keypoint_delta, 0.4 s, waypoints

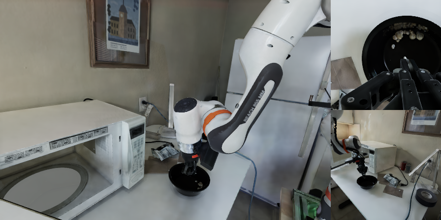R 140 426 576, 22 92 34, -49 40 -78, 8. Camera 522, 2 27 96, 100 -6 0

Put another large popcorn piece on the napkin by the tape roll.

R501500504502498503497501496
